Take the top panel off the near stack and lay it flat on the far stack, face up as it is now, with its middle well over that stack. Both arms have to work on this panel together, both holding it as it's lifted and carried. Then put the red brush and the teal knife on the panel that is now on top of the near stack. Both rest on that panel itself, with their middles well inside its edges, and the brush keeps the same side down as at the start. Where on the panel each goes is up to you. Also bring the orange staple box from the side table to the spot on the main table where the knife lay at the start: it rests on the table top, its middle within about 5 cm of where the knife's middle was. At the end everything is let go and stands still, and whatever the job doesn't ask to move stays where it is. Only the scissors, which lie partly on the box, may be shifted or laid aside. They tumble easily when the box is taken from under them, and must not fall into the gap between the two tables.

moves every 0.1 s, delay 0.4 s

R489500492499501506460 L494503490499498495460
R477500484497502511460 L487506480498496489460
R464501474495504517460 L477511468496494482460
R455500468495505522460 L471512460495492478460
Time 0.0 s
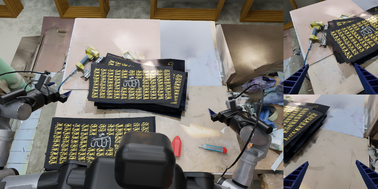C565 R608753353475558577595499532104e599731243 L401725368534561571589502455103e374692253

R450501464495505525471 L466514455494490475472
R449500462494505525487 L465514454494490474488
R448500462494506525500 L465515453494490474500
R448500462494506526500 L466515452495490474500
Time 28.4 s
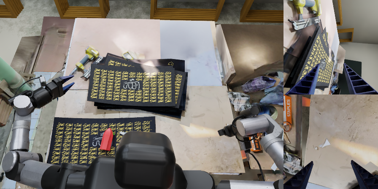C565 R625761320507599513404510474083e618659250 L408738387558532575521405525055e382709273

R547508505502509500500
R538507503502507500500e502522510
R529506502501506500500e502521507
R522504503501505500500
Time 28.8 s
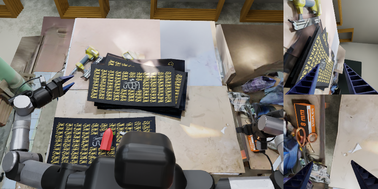C565 R650766323508598516401509491083e619665254 L408738387558532575521405525055e382709273

R512501502
R503500501
hold
R498501501
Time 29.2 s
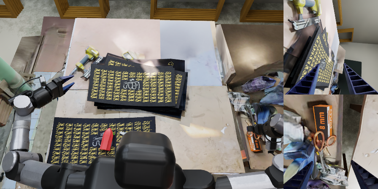C565 R663768323510598517400510500083e619672259 L408738387558532575521405525055e382709273

R498501501
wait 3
R501510506501500499484
R502519511502499498484
R505529514502499498491
R508534515502500497500
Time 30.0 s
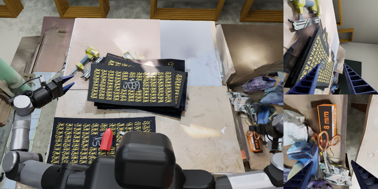C565 R664768323510598517400510501083e619675260 L408738387558532575521405525055e382709273

R507532512
R507526506
R506518503
R507513501
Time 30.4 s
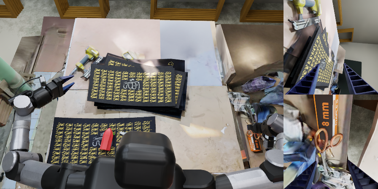C565 R665779330512597520401512500068e618682265 L408738387558532575521405525055e382709273

R507506499500501499460
R505500499500501499460
R502498500500501500460
R501499500500500500460
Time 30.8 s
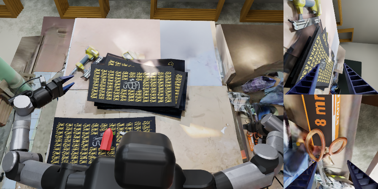C565 R666788332512597521401512499067e615691271 L408738387558532575521405525055e382709273

R502499500500500499460
R501499500500500500460
hold
hold
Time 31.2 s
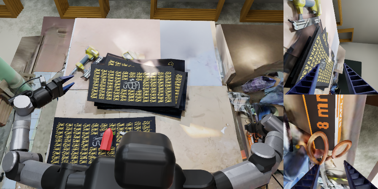C565 R667789332513597520401513500052e614693272 L408738387558532575521405525055e382709273

hold
hold
hold
R500487501
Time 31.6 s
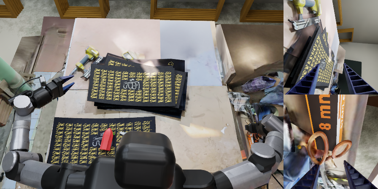C565 R667788331513597520401513500052e615692271 L408738387558532575521405525055e382709273

R500474501
R492459503501500500490
R479453507502499501490
R459469516504498501490
R444488522505498502490
R434501524505496503490
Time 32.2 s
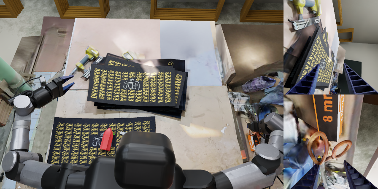C565 R666778332513597521401513502052e617685268 L408738387558532575521405525055e382709273

R438502524506497503490
R437504523506498503490
R439504523506498503490
R444510521505497503490
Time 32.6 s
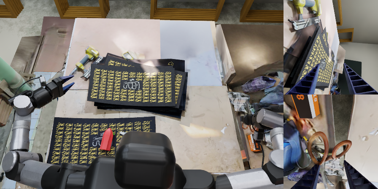C565 R647770342511595529401511502052e619674263 L408738387558532575521405525055e382709273

R451516518504498502490e498518510
R467524511503499501490e498522509
R479528506
R493524501
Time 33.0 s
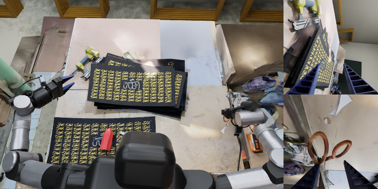C565 R623771353507592538400507501052e618674264 L408738387558532575521405525055e382709273

R500518499
R503510499500500500524
R502505498500500500524
R502502499500500500520
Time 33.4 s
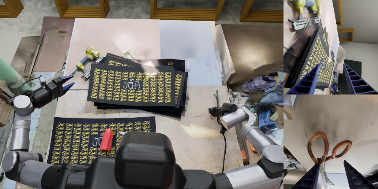C565 R613781357505591540400505500052e617681268 L408738387558532575521405525055e382709273

R502502498
R502501498
R502501498
R502501499
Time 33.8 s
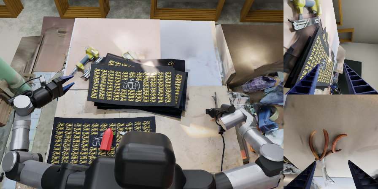C565 R613783357505591541400505500074e617683269 L408738387558532575521405525055e382709273

R501501499
hold
hold
hold
R500488494
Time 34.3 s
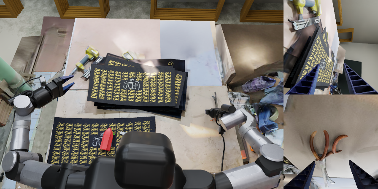C565 R614783357505591541400505500075e617682268 L408738387558532575521405525055e382709273

R499476489
R509467479498500500487
R517464470497500500487
R536479464494500499493
R545496462492500500500
R555503460491502500500
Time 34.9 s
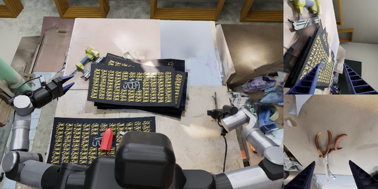C565 R615776351505592539400505500070e618676264 L408738387558532575521405525055e382709273

R557503460491502499500
R557502460491502499500
R556502460491502499500
R552502464492502499500
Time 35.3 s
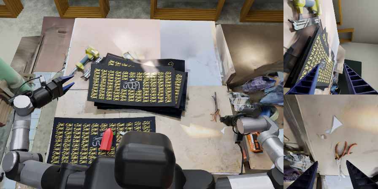C565 R631771335504596529400504499063e619668256 L408738387558532575521405525055e382709273

R547502466493502499500
R538502472494502500500
R532501477495501500500
R522501485497501500500
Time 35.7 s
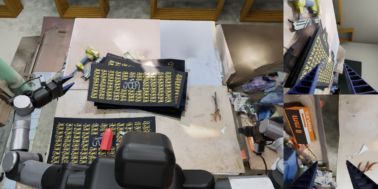C565 R652772318504599517400505500063e620668254 L408738387558532575521405525055e382709273

R516500491
R507500497
R502500500
R499500502
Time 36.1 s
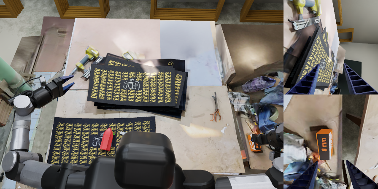C565 R665773307505599509400504501063e620672256 L408738387558532575521405525055e382709273

R498500502
R499499501
hold
hold
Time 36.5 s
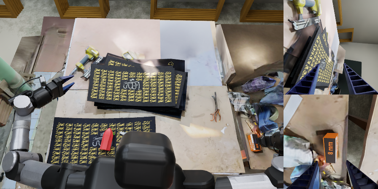C565 R667773306504599509400504501063e620675257 L408738387558532575521405525055e382709273

hold
R500510501
R500521502
R501531502
R503534502
R503531501
R503526501
R504518502
R502513502
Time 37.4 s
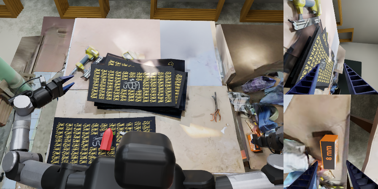C565 R667784308504600509400504500063e619682259 L408738387558532575521405525055e382709273

R502505501499501499460
R501501500499500500460
R501500500500500500460
R500501500500500500460
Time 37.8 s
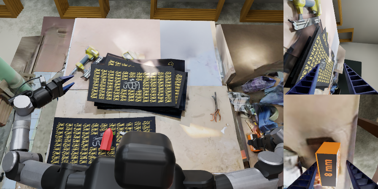C565 R667792308504600509400504501063e618690263 L408738387558532575521405525055e382709273

R500501500500500500460
R500501500500500500460
hold
hold
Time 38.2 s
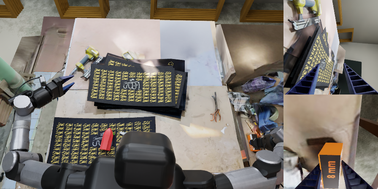C565 R668792308504600508400504501042e618691264 L408738387558532575521405525055e382709273

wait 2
R500488500
R500475500
R498458499500499500464
R493446499500498500468
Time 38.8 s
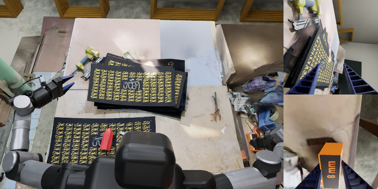C565 R668792308504600508400504501042e618689263 L408738387558532575521405525055e382709273

R473453497499491502468
R453464494498486505468
R438483491498483508490
R436493490498482507490
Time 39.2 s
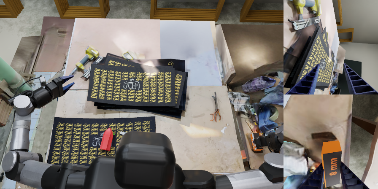C565 R667776307504600508400504501033e619678258 L408738387558532575521405525055e382709273

R433500488497482508490
R435499488498481507490
R436500490498481507490
R436500490498482507490
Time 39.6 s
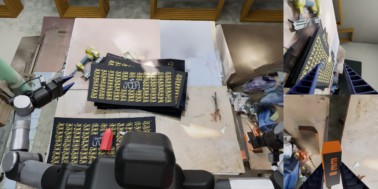C565 R644768304494600505403495478033e619663250 L408738387558532575521405525055e382709273

R445510491498484506490
R454520493499487505490
R470527496499492504490
R485529496499496502490
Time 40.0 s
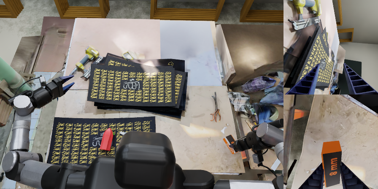C565 R618768300483599498413484454033e618659248 L408738387558532575521405525055e382709273

R496524498
R499517499
R502508500500501500526
R502503500500501500526
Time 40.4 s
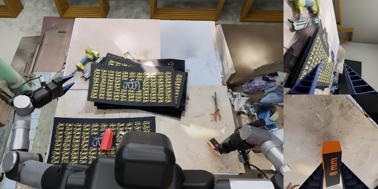C565 R604778299478597495421479443033e619663251 L408738387558532575521405525055e382709273

R501500501500500500522
R501500500500500500505
hold
hold
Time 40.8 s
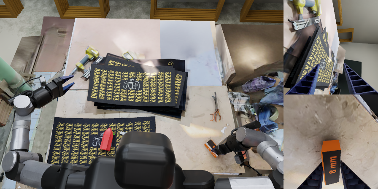C565 R604782298478597495421479443053e620667252 L408738387558532575521405525055e382709273

hold
hold
hold
hold
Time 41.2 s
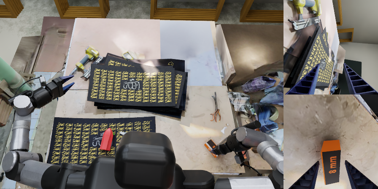C565 R604782298478597495421479443058e619666252 L408738387558532575521405525055e382709273

hold
R502490501
R505480501
R506471503
R505466503
R505469504
R504474503
R503481502
R502486503
